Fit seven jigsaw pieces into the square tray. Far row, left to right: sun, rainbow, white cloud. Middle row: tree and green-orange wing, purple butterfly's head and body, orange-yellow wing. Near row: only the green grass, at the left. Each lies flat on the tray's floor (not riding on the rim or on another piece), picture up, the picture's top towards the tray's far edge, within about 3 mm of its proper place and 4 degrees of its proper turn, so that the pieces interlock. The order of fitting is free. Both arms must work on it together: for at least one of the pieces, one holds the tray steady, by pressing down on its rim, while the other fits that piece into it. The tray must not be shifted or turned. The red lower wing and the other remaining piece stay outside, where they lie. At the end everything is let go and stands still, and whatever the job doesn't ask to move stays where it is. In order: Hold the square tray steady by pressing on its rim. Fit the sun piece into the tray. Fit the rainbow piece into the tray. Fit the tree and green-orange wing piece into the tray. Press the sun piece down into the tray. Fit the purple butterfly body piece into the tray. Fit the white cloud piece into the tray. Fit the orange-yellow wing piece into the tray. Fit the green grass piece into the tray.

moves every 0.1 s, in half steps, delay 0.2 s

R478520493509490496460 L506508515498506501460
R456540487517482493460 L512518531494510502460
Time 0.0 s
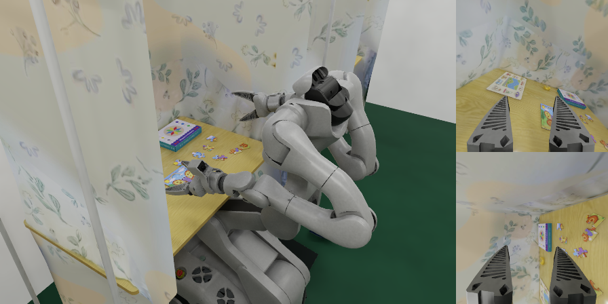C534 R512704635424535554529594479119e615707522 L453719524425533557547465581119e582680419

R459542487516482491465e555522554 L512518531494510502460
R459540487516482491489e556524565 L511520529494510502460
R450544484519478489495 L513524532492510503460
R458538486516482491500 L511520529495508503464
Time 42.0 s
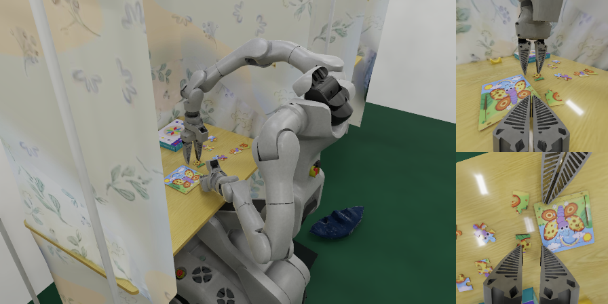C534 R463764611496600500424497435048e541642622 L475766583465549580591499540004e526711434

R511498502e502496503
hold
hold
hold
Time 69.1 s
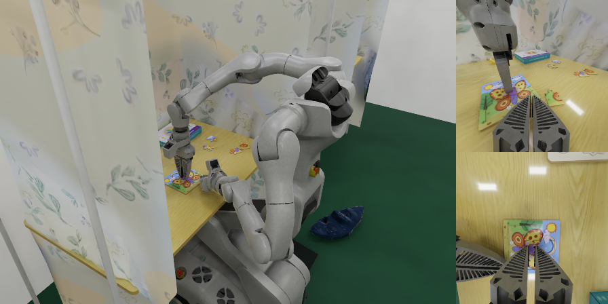C534 R454767584499600500419499559015e528653601 L475766583465549580591499540004e526711434

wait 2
R503502498
R503502498
R502502496
R502502496
R503502498
R503502498
R503502498
R502502496
R503502498
R503502498
R502502496
R502502496
R503502498
R503502498
R502502496
R502502496
hold
R503502498
R503500498
R502500496499504498500
hold
R502500496
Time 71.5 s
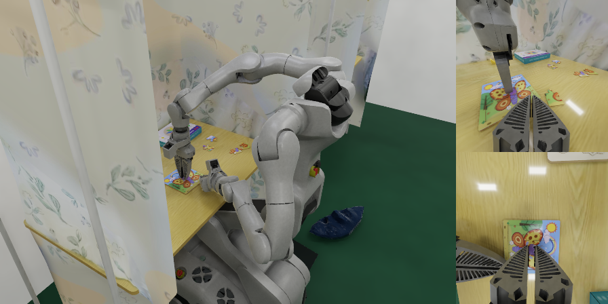C534 R454767584498600500419499559015e528653601 L475766583465549580591499540004e526711434

R502500496
R502502496
R502502496
R502502496
R502502496
R502502496
R502502496
R502502496
R502502496
R502502496
R502502496
R502502496
R502502496
R502502496
R502502496
R502502496
R502502496
R502502496
R502502499500498500500
R503500498
R502500496
hold
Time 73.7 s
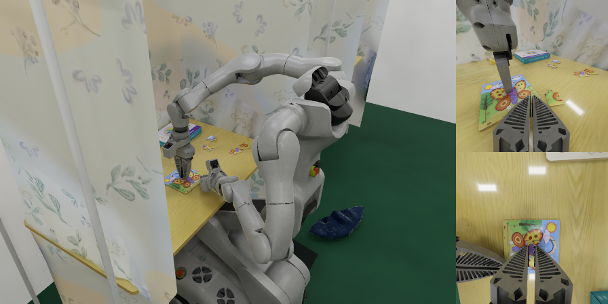C534 R454767584499600500420499560015e528653601 L475766583465549580591499540004e526711434

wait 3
R503502498
R503502498
R502502496
R502502496
R503502498
R503502498
R502502496
R502502496
R503502498
R503502498
R502502496
R502502496
R503502498
R503502498
R502502496
R502502496
R503500498
R502500496
R502500496
R502500496
R502498496
R502500496
R502500496
R502502496
R502502496
R502502496
R502502496
R502502496
R502502496
R502502496
R502502496
R502502496
R502502496
R502502496
R502502496
R502502496
R502502496
R502502496
R502502496
R502500496
R504500495
R504500495
R504498495
R504498495
R504500495
R504500495
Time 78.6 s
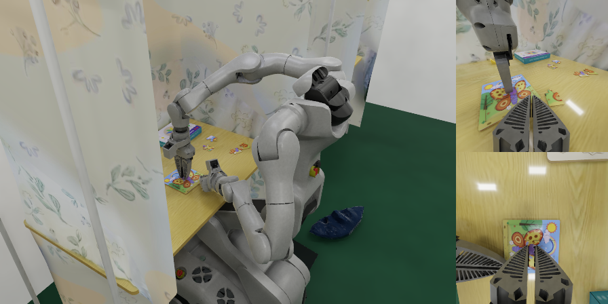C534 R454767584498600501419498559015e528653601 L475766583465549580591499540004e526711434

R504502495
R504502495
R504502495
R504502495
R504502495
R504502495
R504502495
R504502495
R504502495
R504502495
R504502495
R504502495
R504502495
R504502495
R504502495
R504500495
R504500495499504498500
R504500495
R503500493
R503498493
R503498493
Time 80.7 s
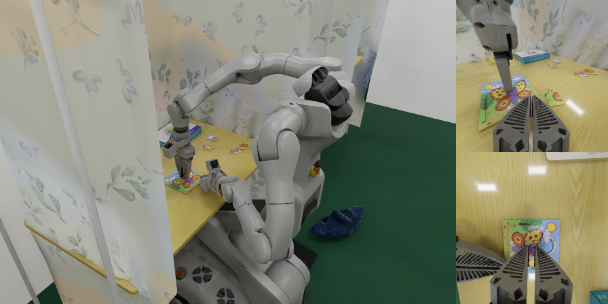C534 R454767584499600501420499560015e528653601 L475766583465549580591499540004e526711434

R503500493
R503500493
R503502493
R503502493
R503502493
R503502493
R503500493
R503500493
R503502493
R503502493
R503500493
R503500493
R503502493
R503502493
R503500493
R503500493
R503502493
R502500496
R500500497
hold
R502500496
R502498496
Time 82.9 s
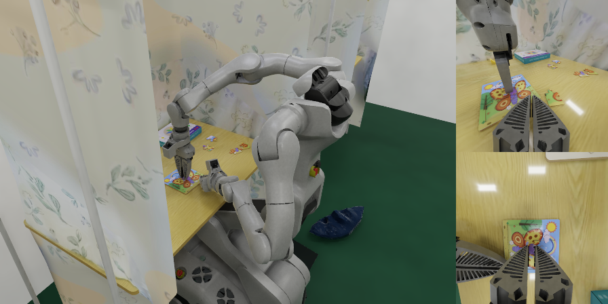C534 R454767584499600500420499560015e527653601 L475766583465549580591500540004e526711434

R502498496
R502500496
hold
hold
R500500497
hold
hold
R500502497
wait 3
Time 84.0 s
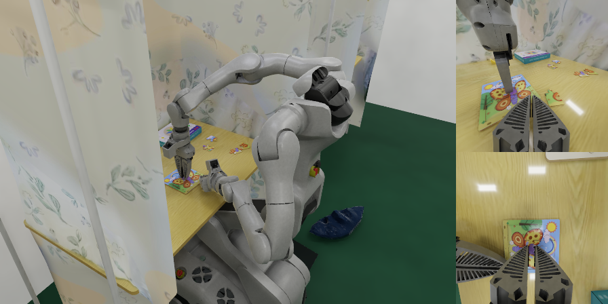C534 R454767584499600500420499560015e527653601 L475766583465549580591500540004e526711434

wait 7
R501500494
R501500494
R500500493500498500500
R500500493
R500500493
R501500494
hold
hold
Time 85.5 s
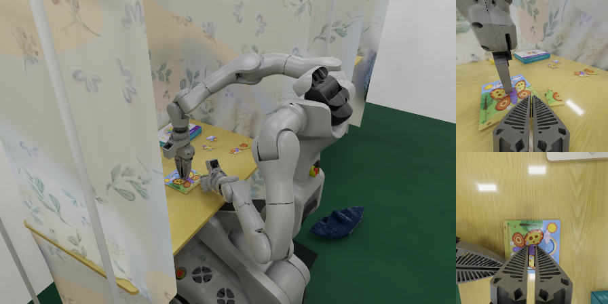C534 R454767584499600500420499560015e527653600 L475766583465549580591500540004e526711434

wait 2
R499502498
R497504500
R499504498
R500502500500498500500
R500502500
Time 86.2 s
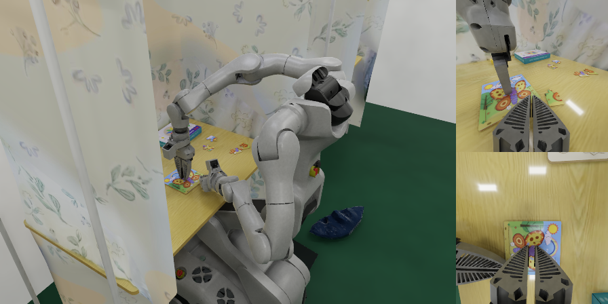C534 R454767583499600500420499560015e527653600 L475766583465549580591500540004e526711434

R500502500
hold
hold
hold
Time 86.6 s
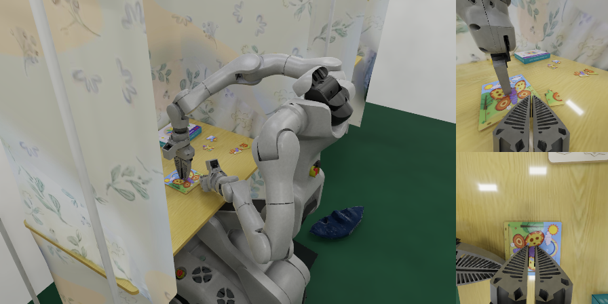C534 R454768583499600500419499559015e527653600 L475766583465549580591500540004e526711434

hold
R498498501
R497494502
R497476502
R497460502
R497458502500500500540
R496464501498500501540
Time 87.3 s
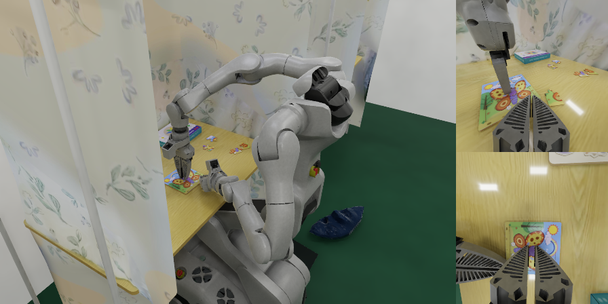C534 R454766583499600500419499558015e527652600 L475766583465549580591500540004e526711434

R497478500500500503530
R497488500501502502512
R497492500500502500505
R496494498
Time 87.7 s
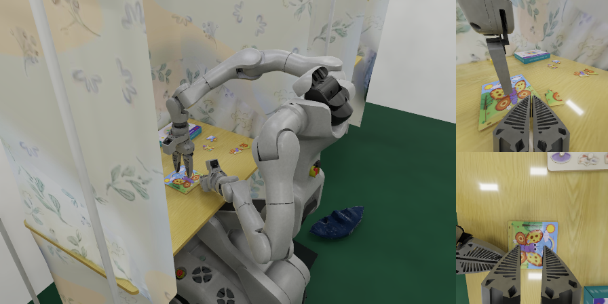C534 R454761583499600500418499558060e527649602 L475766583465549580591500540004e526711434

R496494501
R496494498
R497496500
R497496500
hold
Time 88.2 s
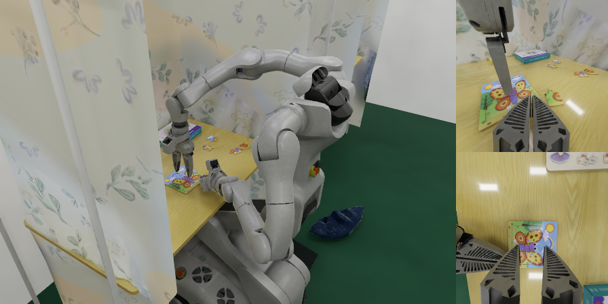C534 R454761583499600500419499558063e527648602 L475766583465549580591500540004e526711434

hold
R499502513e502500506
R497508551e511498522
R502516609501504502500e521496544
R506518657502506503500e534492562
R522518693500508503500e545490574
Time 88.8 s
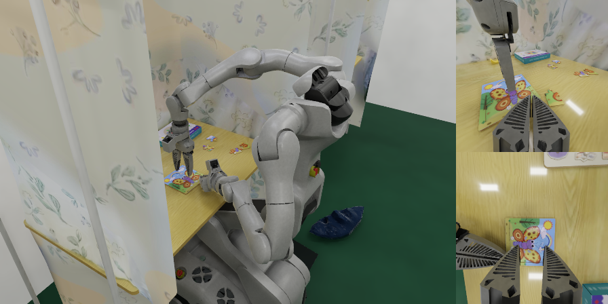C534 R454762589499600500419499558063e529648604 L475766583465549580591500540004e526711434

R541512709500508503500e554488577
R560504715500506503500e562486576
R579498704e565486571
R589492684500504500500e566488561
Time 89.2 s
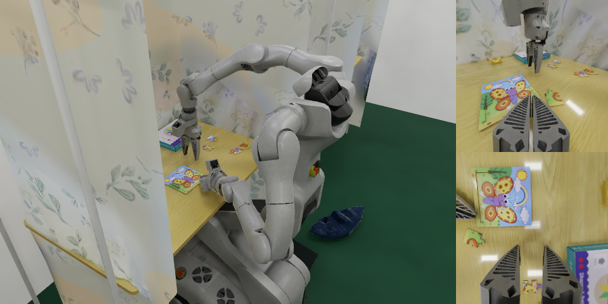C534 R460766628498600500421498562063e538646618 L475766583465549580591500540004e526711434

R591490652e558490550
R579492611e547492535
R552492566499502498500e529494521
R525496529e509500506
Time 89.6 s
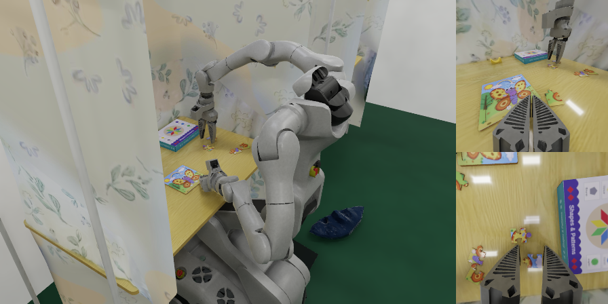C534 R477765662498600500422498563063e549644629 L475766583465549580591500540004e526711434

R506500508
R506506501
R506506501
R507506500
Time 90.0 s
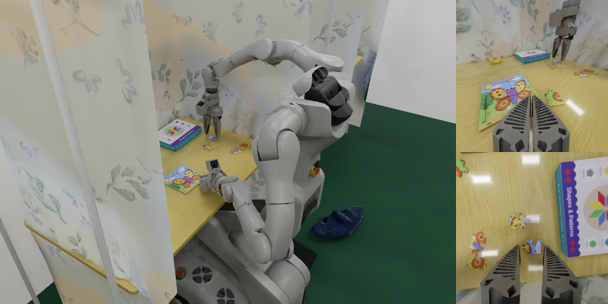C534 R481763668498600500423499563063e552643632 L475766583465549580591500540004e526711434

R504504499
R503502500
hold
hold
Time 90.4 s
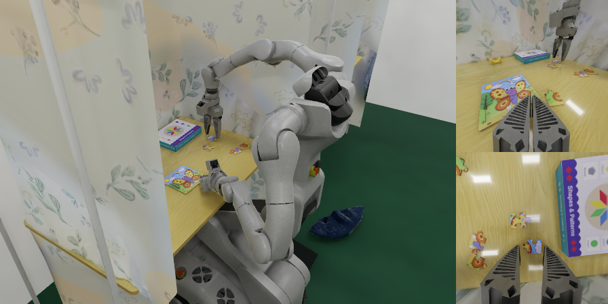C534 R482764668499600500423499563063e552644631 L475766583465549580591500540004e526711434

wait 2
R498510501e499508498
R498528501e495526496
R498532501e497530495
R499520498e498518497
R498506497
hold
